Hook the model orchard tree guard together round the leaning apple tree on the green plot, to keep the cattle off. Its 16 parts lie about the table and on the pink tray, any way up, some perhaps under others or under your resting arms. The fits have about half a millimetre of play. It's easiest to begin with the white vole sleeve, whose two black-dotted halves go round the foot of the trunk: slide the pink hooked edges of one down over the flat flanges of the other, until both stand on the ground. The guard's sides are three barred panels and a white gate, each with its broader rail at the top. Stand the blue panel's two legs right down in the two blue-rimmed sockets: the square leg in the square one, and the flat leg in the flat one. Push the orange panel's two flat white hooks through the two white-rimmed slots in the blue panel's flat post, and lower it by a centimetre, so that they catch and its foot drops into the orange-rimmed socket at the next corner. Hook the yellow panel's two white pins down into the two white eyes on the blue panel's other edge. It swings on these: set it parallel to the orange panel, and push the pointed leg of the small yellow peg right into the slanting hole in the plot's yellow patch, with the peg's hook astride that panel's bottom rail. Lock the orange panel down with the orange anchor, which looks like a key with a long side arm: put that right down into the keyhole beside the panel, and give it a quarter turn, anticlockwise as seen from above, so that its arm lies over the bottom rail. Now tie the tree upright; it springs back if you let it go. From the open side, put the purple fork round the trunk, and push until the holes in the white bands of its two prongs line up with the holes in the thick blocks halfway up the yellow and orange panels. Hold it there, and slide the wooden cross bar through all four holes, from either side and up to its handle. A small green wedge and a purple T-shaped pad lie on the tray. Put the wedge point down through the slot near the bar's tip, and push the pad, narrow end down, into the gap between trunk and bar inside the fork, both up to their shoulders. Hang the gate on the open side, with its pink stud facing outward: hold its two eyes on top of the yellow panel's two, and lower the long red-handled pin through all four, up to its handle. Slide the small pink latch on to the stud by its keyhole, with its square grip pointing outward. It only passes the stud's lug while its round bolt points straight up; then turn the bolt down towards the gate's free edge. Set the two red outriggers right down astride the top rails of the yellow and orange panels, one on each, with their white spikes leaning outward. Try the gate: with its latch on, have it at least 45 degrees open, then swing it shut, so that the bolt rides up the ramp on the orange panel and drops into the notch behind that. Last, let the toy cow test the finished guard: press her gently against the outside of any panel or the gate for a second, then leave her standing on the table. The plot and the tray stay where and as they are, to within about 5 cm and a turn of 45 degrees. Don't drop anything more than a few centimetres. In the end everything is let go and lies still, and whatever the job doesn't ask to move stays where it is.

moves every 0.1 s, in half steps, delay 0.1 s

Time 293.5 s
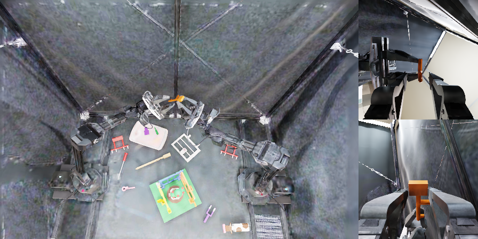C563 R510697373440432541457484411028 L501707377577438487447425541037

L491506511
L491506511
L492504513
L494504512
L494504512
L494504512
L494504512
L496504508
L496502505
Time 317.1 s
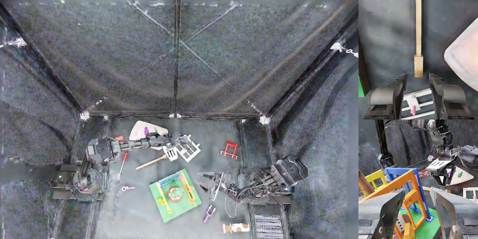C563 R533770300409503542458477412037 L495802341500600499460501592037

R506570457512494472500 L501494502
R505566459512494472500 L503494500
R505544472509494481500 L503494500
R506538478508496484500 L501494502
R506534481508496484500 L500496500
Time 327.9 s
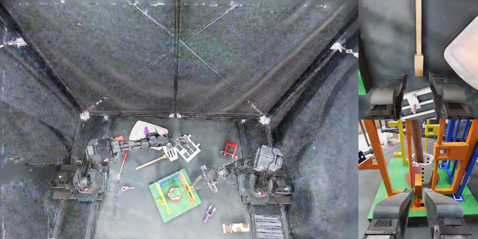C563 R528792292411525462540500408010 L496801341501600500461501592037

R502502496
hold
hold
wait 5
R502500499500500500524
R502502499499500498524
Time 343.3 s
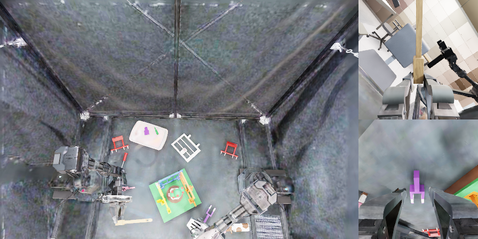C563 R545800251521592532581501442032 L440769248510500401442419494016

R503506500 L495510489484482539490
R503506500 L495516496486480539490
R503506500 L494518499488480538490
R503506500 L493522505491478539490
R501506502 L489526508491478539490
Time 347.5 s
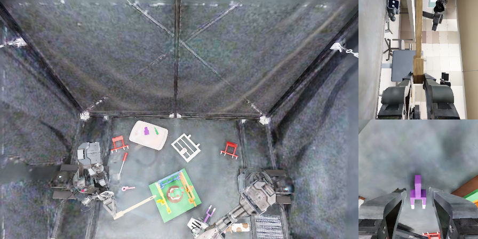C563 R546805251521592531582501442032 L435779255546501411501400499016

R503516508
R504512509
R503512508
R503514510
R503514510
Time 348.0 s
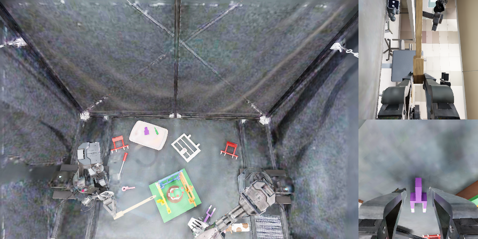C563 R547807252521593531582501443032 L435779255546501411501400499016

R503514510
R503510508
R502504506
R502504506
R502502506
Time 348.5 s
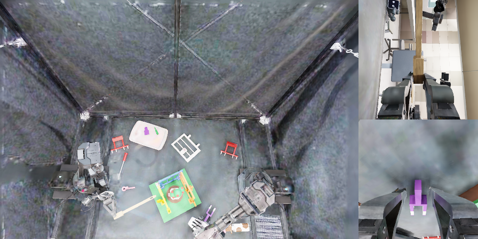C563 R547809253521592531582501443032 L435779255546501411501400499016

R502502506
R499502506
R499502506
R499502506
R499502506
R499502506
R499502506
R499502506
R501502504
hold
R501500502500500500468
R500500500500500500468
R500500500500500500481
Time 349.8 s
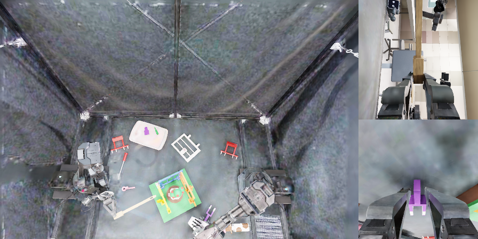C563 R547809253522592532582501442014 L435779255546501411501400499016

R500500500500500500491
R500500500500500500491
R500500500500500500491
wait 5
R500474500
R503450500
R498408497500494503491
R491378491495486506491
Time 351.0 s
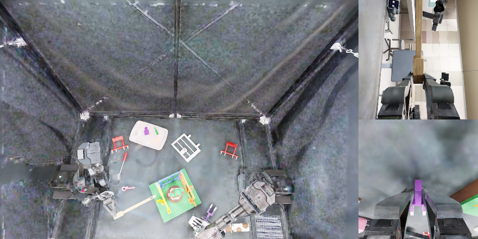C563 R548803255523591534582500442010 L435779255546501411501400499016

R489386488493472507491
R490406485491462509491
R486424478490456510491
R483432473488454511491
R475434469487456512491
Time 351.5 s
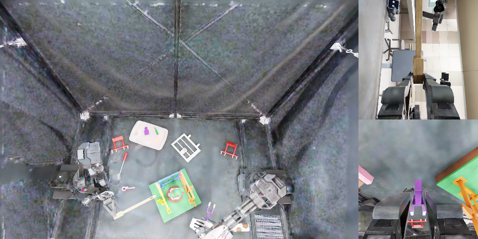C563 R546787254513593534593500462010 L435779255546501411501400499016

R468432466487456512491
R479450474491470511491
R489466481494486509491
R497480485496494505491
R497484485495496503491
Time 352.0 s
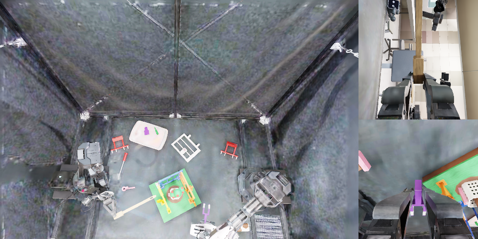C563 R542780251503595531598503482010 L435779255546501411501400499016

R498484487495496503491
R498484487495496503491
R498484487496496505491
R496484488496496505491
R496484488496496505491
R499484488495496503491
R499484488495496503491
R499484488496498505491
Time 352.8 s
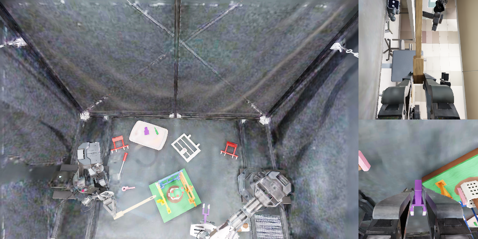C563 R542779251502595530599503483010 L435779255546501411501400499016

R498484487
R498484487496498505491
R499486488
R499486488
R498484487
R499484488
R499486488
R499484488
R498484487
R498486487
R499486488
R499486488
R499486488
R492474481495490506491
R485466479493482507491
R481460477493476507491
R478460479491476509491
R468458479494468509491
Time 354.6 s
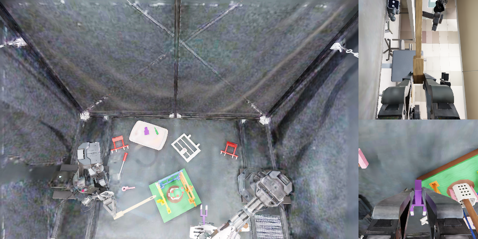C563 R539775249497596528600505494010 L435779255546501411501400499016

R459456480495462511491
R450472489503458508491
R447488498509458506491
R443512514516460501491
R443528524518464497491
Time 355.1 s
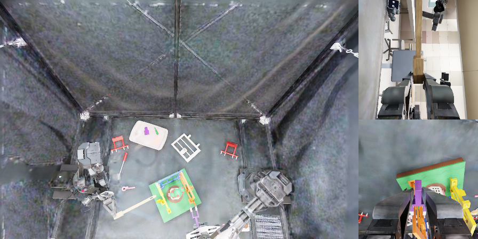C563 R530771248485595528596508527010 L435779255546501411501400499016

R456526521513478498491
R466520524509486499491
R471516525506490498491
R474516526504492499491
R478516528504494499491
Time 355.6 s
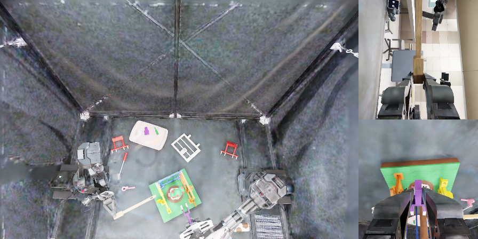C563 R522776254482593532592504539010 L435779255546501411501400499016

R485516523503496498491
R490516517505496497491
R492514516505496497491
R492514516505496497491
R490514517503496498491
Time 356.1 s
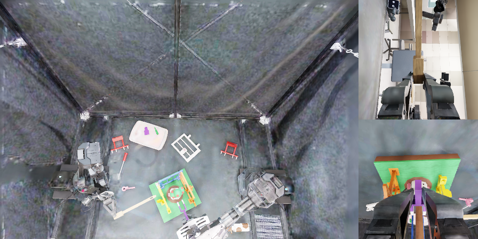C563 R519777257481592534591503542010 L435779255546501411501400499016

R492514516
R497512512
R500508507
R501506504
R501506504
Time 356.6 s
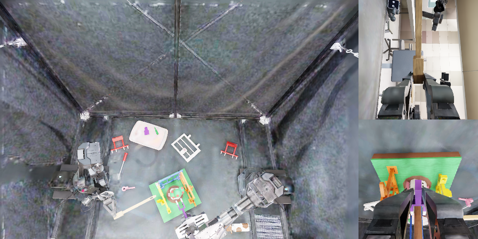C563 R518779258481592534590503543010 L435779255546501411501400499016

R501506504
R501506504
R501506504
R501506504
R501506504
R501504504
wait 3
R499504506502498499491
R497504512
R497502512502498499491
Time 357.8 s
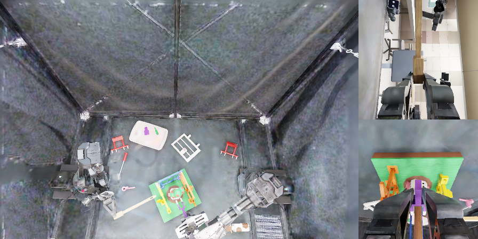C563 R518779259482592534590501544010 L435779255546501411501400499016

R495500513
R494500512
R494498512
R494498512
R492498513
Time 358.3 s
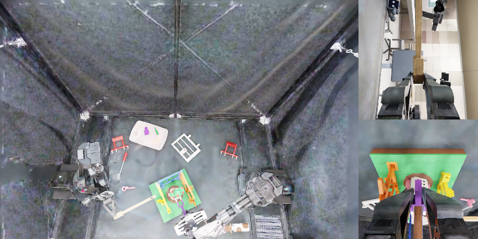C563 R517780262482592535590500544010 L435779255546501411501400499016

R494498512
R495496513
R493496515
R494494512
R494494512
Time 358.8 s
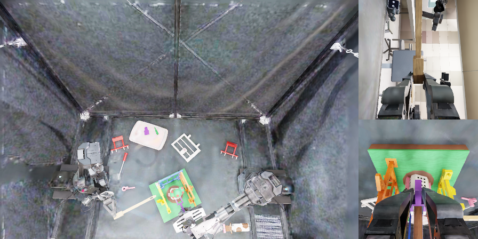C563 R516780265483592535590500544010 L435779255546501411501400499016

R494494512
R494494512
R494494512
R492492513
R494492512
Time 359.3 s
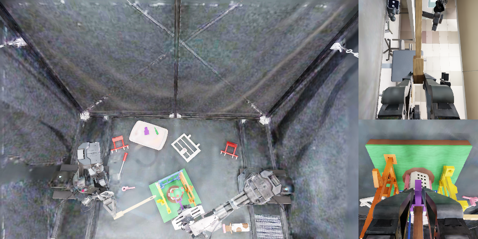C563 R514780268483592535590500544010 L435779255546501411501400499016

R494492512
R494492512
R494492512
R492490513
R492490513
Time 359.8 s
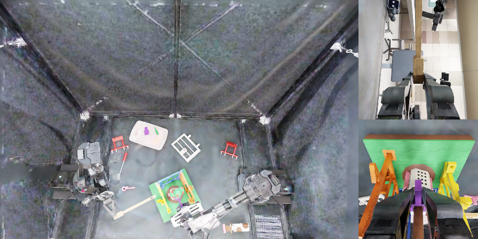C563 R513781270483592535590500544010 L435779255546501411501400499016

R494490512
R491490511
R491490511
R494490512
R492490513
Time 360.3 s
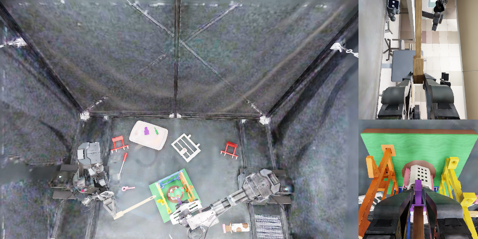C563 R512781273483592535590500544010 L435779255546501411501400499016

R492490513
R492490513
R490490514
R493490515
R494490512
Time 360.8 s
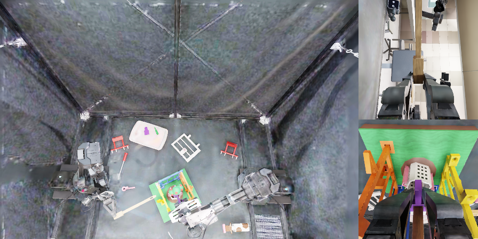C563 R511781274483592535589500545010 L435779255546501411501400499016

R494490509
R496490505
R496490505
R496490505
R496490505
R496490505
R496490505
R496490505
R498490504
R498490504
R495490503
R498490504
R498490504
R495490503
R498490504
R498490504
R496490505
R495490503
R495490503
R498490504
R498490504
R497490502
R498492504
R497490502
R497490502
R498492504
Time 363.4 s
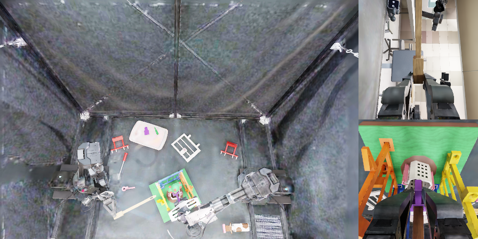C563 R511781275483592535589500545010 L435779255546501411501400499016

R498492504
R497490502
R498490504
R498490504
R498490504
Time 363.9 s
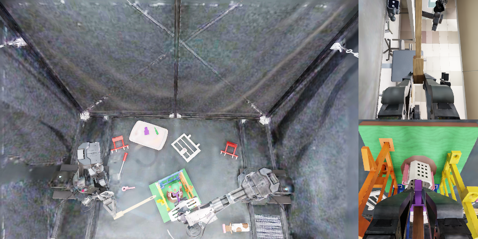C563 R511781275483592535589500545010 L435779255546501411501400499016

R498492501
R498490501
R498492501
R498492504
R498492504
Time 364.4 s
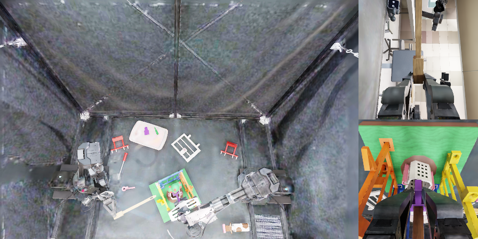C563 R511781275483592535589500545010 L435779255546501411501400499016

R498492501
R498492501
R498492501
R498492501
R498492501
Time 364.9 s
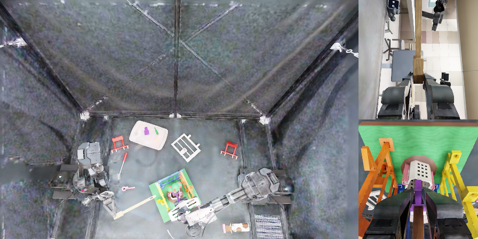C563 R511781276483592535590500545010 L435779255546501411501400499016

R498492501
R500494500
R498496501
hold
hold
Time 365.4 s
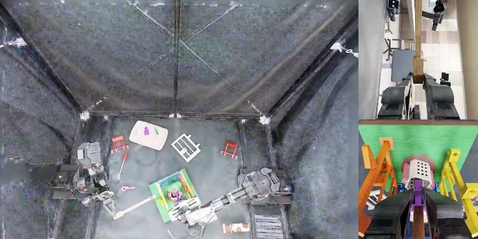C563 R511780276482592534590501544010 L435779255546501411501400499016

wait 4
L505498504
L512500506500500503490
L513500508
L515500507
L517498507
L516498506
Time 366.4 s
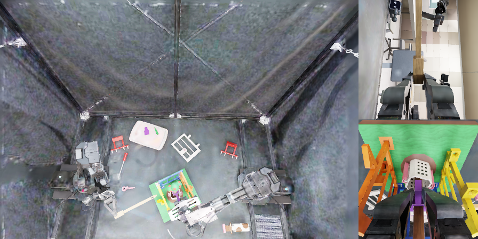C563 R511780276482592534590501544010 L436780256546501411503400500016

L515498507
L515498507
L515498507
L511498505
L508498504
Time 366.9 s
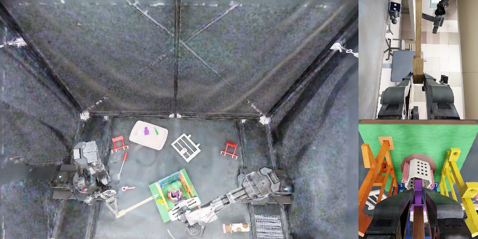C563 R511780276482592534590501544010 L437779257546501411503400500016

L508500504
L508500504
L507500503
L507500503
L507500503
L507500503
L507500503
L507500503
L506498501
L506500501
L506500501
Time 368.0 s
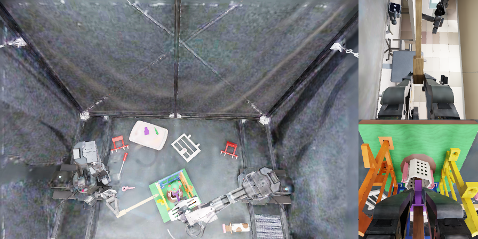C563 R510780276482592534590501544010 L438779257546501411503400500016

L504500502
hold
L504500502
L504500502
L506500501
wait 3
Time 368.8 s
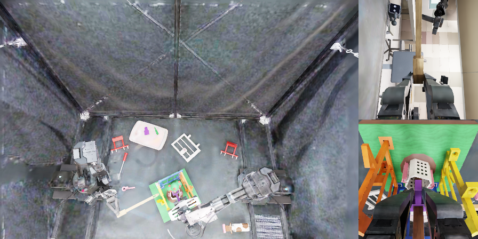C563 R510780276482592534590501544010 L438779257547501412502400500016

hold
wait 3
L501498502
L505498504
L509498506
L510498507
